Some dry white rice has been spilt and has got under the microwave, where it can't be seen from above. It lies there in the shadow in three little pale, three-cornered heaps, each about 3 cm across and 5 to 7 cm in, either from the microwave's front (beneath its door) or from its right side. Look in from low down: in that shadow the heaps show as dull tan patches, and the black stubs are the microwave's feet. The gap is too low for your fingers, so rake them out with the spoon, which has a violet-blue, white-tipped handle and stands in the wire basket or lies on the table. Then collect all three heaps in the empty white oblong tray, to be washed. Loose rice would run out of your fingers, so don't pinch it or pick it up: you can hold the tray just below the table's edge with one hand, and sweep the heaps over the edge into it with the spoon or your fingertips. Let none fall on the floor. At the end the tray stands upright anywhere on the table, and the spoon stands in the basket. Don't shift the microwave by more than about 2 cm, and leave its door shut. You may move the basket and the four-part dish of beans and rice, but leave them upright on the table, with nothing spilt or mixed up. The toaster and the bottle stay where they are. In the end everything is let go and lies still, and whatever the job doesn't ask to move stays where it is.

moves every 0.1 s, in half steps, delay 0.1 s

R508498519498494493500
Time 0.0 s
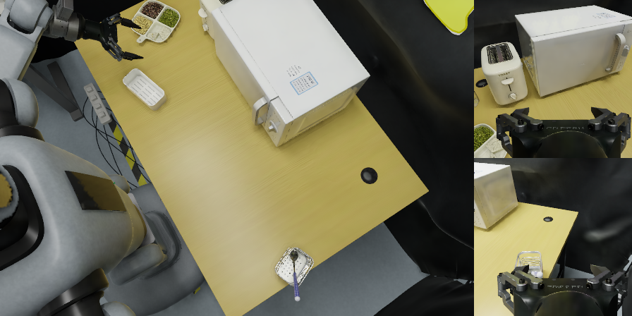C576 R546722199550557566579502439102e421695153 L431723397580559512514501401102e330695311

R516496538494486488500
R533490586487472475491
R545486618481460463491
R550482645480452457486
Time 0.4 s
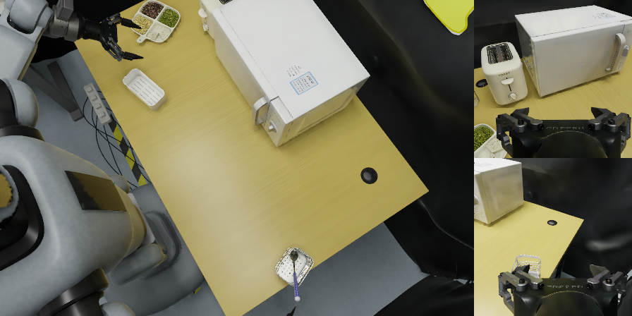C576 R551722209548555568586487450098e428695151 L431723397580559512514501401102e330695311

R553484644479452456491
R555486645479450456488
R553486644479450456492
R551494640477452452489
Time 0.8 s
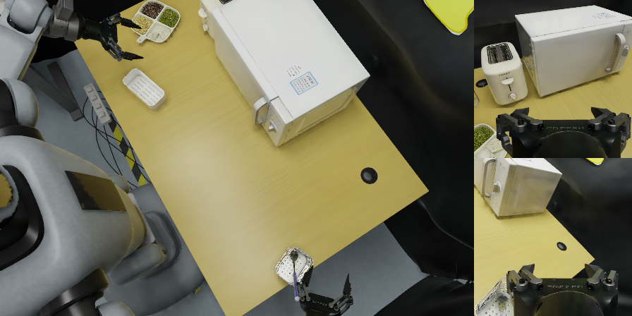C576 R562719238541552575587453485084e449696149 L431723397580559512514501401102e330695311

R545500638479452449492
R538514635480454444490
R535524628481456440493
R522538628483454437491
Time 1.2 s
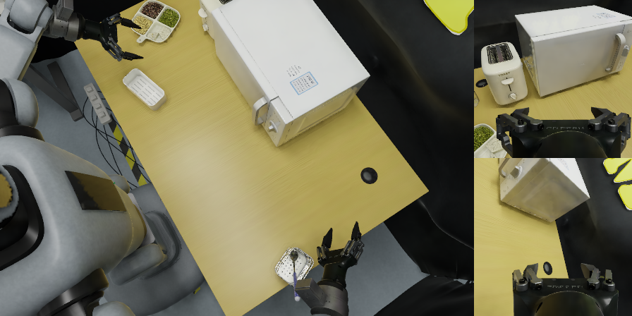C576 R571720264536549579560423521072e472696153 L431723397580559512514501401102e330695311

R519546626487456432494
R513558621488456430493
R509562620488456430495
R511564617486456429493e564504562
